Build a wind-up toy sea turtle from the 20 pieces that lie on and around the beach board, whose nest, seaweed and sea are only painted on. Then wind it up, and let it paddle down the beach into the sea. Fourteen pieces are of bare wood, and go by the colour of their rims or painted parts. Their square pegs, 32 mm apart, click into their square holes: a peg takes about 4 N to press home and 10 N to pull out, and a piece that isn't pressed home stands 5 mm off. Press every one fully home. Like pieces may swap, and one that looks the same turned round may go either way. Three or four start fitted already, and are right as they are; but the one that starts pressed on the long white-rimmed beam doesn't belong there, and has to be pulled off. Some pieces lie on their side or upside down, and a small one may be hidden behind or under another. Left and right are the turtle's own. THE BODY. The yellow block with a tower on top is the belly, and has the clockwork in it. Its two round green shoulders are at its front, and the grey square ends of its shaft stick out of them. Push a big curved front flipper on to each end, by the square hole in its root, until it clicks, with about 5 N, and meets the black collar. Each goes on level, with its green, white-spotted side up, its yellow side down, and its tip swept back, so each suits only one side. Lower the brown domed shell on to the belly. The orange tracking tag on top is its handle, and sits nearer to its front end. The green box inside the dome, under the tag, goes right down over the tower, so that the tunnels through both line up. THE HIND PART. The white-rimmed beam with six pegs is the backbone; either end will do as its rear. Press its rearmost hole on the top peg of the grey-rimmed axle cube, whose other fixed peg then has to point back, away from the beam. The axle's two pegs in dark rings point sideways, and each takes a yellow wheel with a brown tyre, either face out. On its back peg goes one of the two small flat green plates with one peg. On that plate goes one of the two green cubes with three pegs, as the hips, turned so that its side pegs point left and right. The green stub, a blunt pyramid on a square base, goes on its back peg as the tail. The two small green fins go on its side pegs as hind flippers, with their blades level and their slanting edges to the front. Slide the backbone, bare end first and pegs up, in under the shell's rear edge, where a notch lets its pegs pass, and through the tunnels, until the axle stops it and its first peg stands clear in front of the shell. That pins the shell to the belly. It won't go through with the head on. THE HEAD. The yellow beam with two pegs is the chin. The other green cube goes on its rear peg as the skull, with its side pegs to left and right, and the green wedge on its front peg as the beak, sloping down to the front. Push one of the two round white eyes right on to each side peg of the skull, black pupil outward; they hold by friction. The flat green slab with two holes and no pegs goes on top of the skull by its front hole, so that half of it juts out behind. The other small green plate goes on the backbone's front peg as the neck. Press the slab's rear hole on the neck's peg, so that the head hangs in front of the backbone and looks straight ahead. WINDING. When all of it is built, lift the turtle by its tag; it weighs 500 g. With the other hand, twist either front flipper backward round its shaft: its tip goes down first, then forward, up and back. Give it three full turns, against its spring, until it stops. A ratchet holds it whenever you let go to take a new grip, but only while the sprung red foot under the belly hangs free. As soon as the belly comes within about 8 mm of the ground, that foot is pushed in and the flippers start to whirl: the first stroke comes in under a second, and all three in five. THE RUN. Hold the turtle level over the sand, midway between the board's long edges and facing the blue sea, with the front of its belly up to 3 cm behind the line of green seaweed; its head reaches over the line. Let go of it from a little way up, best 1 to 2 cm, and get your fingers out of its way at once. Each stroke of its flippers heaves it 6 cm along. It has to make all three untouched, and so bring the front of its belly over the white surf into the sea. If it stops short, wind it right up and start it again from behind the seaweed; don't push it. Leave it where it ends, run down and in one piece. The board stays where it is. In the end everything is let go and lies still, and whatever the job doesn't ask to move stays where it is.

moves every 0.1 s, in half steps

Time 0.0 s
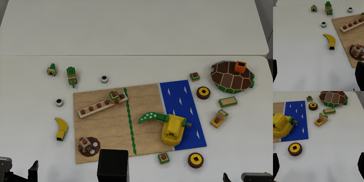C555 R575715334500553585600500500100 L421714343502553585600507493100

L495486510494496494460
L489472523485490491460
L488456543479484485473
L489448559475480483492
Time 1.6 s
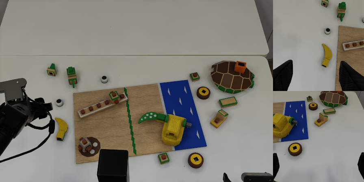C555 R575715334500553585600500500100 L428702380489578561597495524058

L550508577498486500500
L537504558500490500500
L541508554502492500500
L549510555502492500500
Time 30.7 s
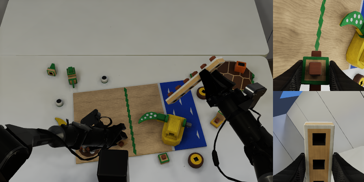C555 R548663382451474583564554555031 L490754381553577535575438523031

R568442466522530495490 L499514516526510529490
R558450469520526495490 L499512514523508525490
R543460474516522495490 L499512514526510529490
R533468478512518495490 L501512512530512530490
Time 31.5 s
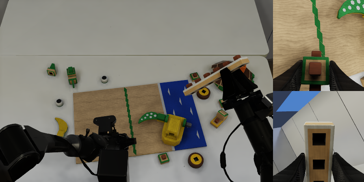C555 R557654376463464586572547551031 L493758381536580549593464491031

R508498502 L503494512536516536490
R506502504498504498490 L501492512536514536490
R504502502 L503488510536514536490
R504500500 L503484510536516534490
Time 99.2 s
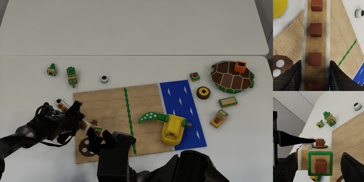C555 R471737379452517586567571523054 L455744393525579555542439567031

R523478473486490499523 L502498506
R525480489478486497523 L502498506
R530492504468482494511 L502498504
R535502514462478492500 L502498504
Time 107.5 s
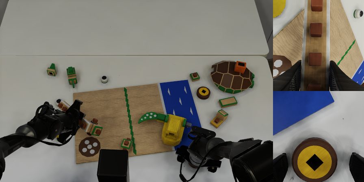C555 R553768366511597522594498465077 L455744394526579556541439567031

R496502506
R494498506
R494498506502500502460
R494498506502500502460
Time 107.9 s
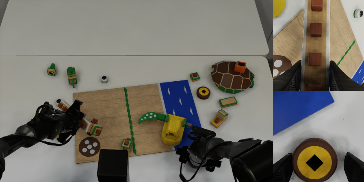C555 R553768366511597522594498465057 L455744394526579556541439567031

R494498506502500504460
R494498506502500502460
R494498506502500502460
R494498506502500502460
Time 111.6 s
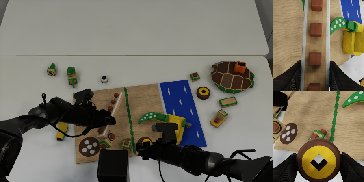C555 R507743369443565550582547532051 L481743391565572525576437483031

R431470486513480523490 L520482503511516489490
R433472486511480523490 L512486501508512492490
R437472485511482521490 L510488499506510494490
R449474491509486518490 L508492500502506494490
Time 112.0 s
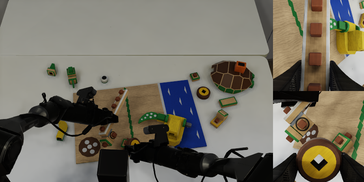C555 R498740366432556547573554542051 L483742392568569525573436475031

R456484496507490514490 L504494498
R462494502507494510490 L502494496
R464498504507496510490 L502496496
R468496504504496508490 L502496496
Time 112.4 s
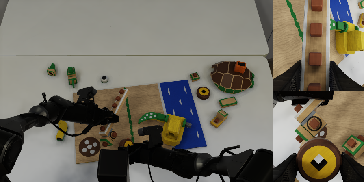C555 R493740366429553546570555545051 L484741392569568525573436475031

R476492505504498508490 L502496496
R478494505504498506490 L502496496
R480498507504500506490 L502496496
R482496507 L500496494500502498490
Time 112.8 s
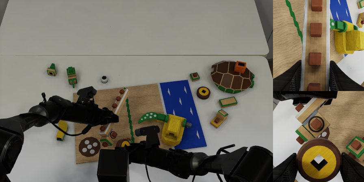C555 R491742366428552546569556546051 L484741392569568524572435475031

R486492505 L498498494500500502490
R490488505 L498500496
R490488505 L498500496
R494490502502500504490 L496500498
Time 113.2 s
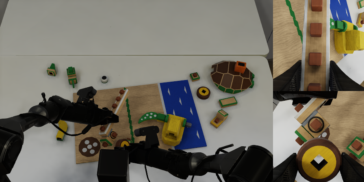C555 R490742367428552546569556546051 L484741392570568524572435475031

R496492500502498502490 L496500498
R496492500 L496498498
R496492500 L496498498
R496492500 L496500498
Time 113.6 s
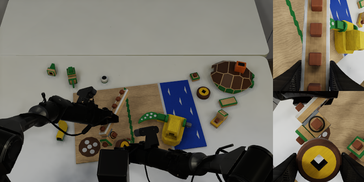C555 R490742366428552546569556546051 L484741392569568523572435475031

R496492500
R496492500
R496492500
R496492500
R496492500
R496492500
R496492500
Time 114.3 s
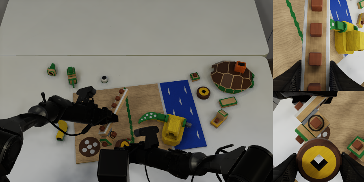C555 R490742366428552546569555546051 L483741392569568524572436475031

R496492502
R498492502
R498494502
R496494502
R496494500
R493476518
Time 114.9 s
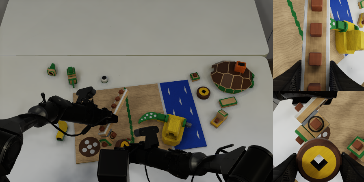C555 R490741366427552546569556547051 L483741392569568524573436475031

R492460538502500506490
R495462546
R498476542500502500490
R502490532
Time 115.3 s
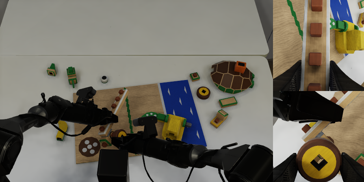C555 R488735372426549546567557548051 L483741392569568524573436475031

R503500522
R499504516
R493508512498500500490
R489508513
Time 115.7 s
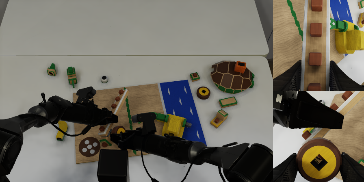C555 R487735374426549546567557548051 L483741392569568524573436475031

R490508509
R490506507
R494506504
R496504504
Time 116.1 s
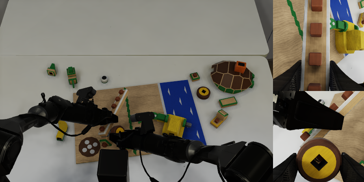C555 R487736375426549546567557547051 L483741392569568524573436475031

R500504502
R502506500
R502506500
R502506500
R502508500
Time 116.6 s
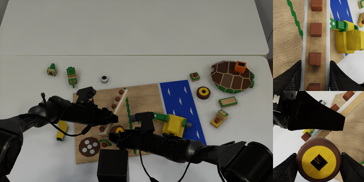C555 R486735375426549546567557548051 L483741392569568524573436475031

R502508500
R502508500
R502508500
R502508500
R502508500
R502508500
R502506500
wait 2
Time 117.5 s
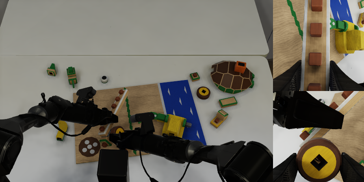C555 R486736375426549545567557548051 L483741392569568524573436475031

hold
R506506500498496506490
R508512500495490516490
R508514500493486522490
R504510498493484524490
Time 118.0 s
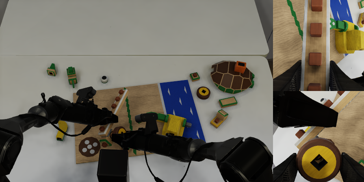C555 R488738376420544541560564548051 L483741392569568524573436475031

R494498500499488516490
R486490503503494510490
R486492503
R486494505
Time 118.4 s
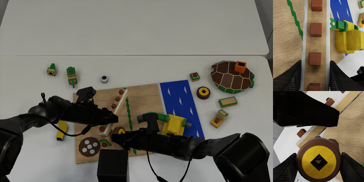C555 R487739376417540539555567550051 L483741392569568524573436475031

R488494505
R488496505
R486496503
R486496501
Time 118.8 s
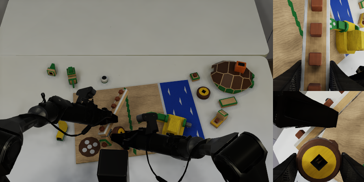C555 R487739377417540539555567550051 L483741392568569525573436475031

R486488499
R484482497 L502498498
R480480495502500502490 L504496498
R479478491 L504498498
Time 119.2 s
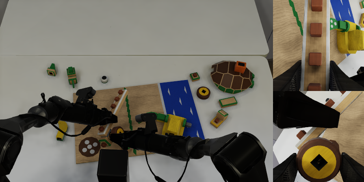C555 R486739376417540539556567549051 L483742392568569525573437475031

R480480493504504494490 L504496498
R480484495507508484490 L504496500
R486488499507512478490 L504496500
R490486501507512478490 L504498500
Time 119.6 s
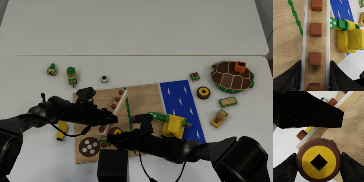C555 R484739376424547544564561547051 L483741392568569524573437474031

R498488502505508486490 L504498502
R504490502504502494490 L502498502
R508492502 L504498502
R508492502 L502496502
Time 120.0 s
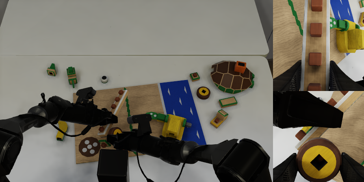C555 R485739376427550546568557546051 L483741392568569524573437474031

R506492502 L502498502
R504494502
R504494502 L502498502
R504494502
R504496502
R502498504
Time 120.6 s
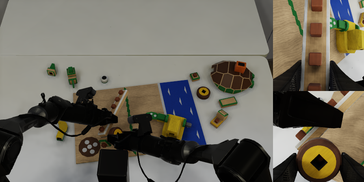C555 R485739376426549546567557547051 L483741392568569524573436475031

R502498504
R502498504
R502498502
R502498502
R502498502
R502498502
R502498502
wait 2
R494506500500500498490 L510490497500502496490
R484512499500498498490 L518478493500502492490
R480518497500496496490 L522476491499504490490
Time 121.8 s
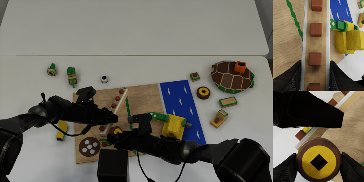C555 R485739376426549546567557547051 L483741392569568525573436474031

R476524495498496496490 L525474487497504490490
R484526493 L525476487495502490490
R491528488498500496490 L523478487495502490490
R491518490496498494490 L525476485495504490490
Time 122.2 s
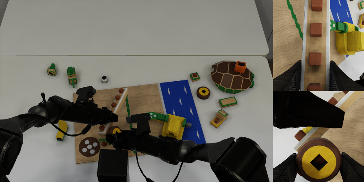C555 R484740377426548547568557547051 L483741393568568526573437473031

R494510494493494490490 L527476482493504488490
R496508492494494494490 L517488485494502492490
R495506490498498496490 L511496487494502496490
R495504488502500500490 L507502490496502498490
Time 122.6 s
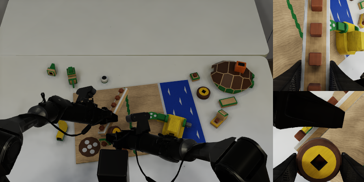C555 R484739377426550546568557547051 L483741393568568525573437473031

R495504488 L506504492
R500500492 L502506492496500500490
R504496496500500502490 L498510494
R504494500502502502490 L494514496496498502490
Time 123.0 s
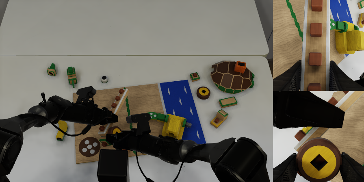C555 R484740377426549547568557547051 L483741392569568525572436474031

R502494498 L494512496
R502494498 L494512496
R500498498 L496506498
R498500498498500500490 L498502498498498500490
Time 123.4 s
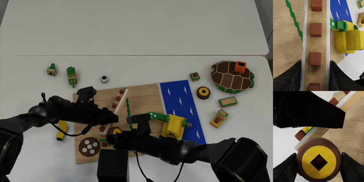C555 R484739376426549547568556548051 L484741392569568524572436474031

L498500500
hold
hold
hold
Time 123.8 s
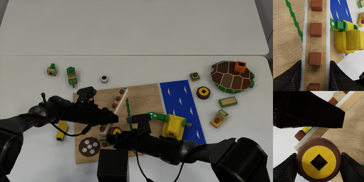C555 R484740376426549547568557547051 L484741392569568524572436474031

hold
R498500500500500500526
R498500500500500500526
R498500500500500500520
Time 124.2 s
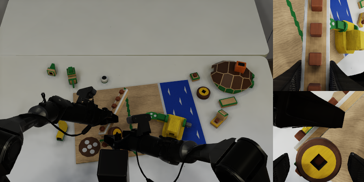C555 R484740376426549547568557547074 L483741392569568524572436475031

R498498500
hold
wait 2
R506492496500500498500
R514488491
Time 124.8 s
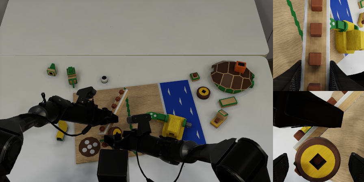C555 R484739376427550547568557547075 L483741392569568524573436475031

R523472487
R533462482500500496500
R550454491505506490490
R562450501511510483490
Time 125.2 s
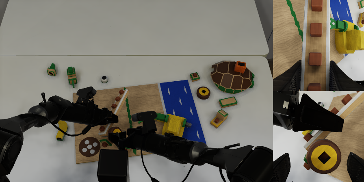C555 R489731375428550549570554547068 L483741392569568524573436475031

R556462505511510483494
R558462507509514483500
R562458507509514481500
R569452508509518481500
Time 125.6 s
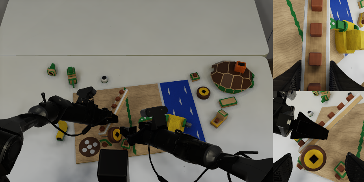C555 R499723376437553557578545545065 L483741392569568524573436475031

R550466507505514486500
R552466501503512484500
R562466495503510480500
R568464492501510478500
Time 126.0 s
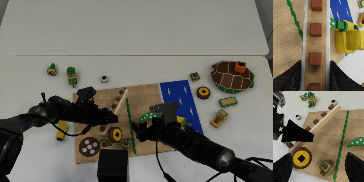C555 R508717376447557562584535540065 L483741392569568524573436475031

R565480516496510472500
R562496541492510464500
R540502536494506472500
R531514544493504474500
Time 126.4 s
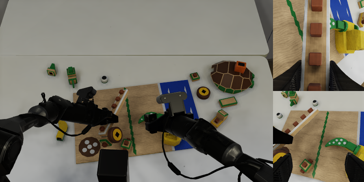C555 R517714381459565564591522535065 L483741392569568524573436475031

R527522559491504476500
R532524574490504472500
R523518551493502480500
R525520551491500482500
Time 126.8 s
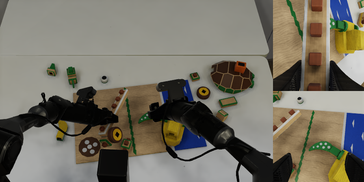C555 R522716391470572562594512532065 L483741392569568524573436475031

R531524556489500481500
R538530570487500479500
R527524547491500484500
R531526544489498485500
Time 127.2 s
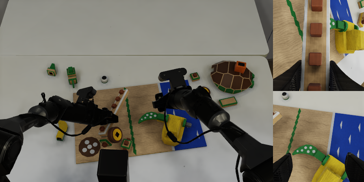C555 R527720401478578558595504531065 L483741392569568524573436475031

R535530550487498485500
R546534562485498481500
R532528540487498489500
R534530538487496489500
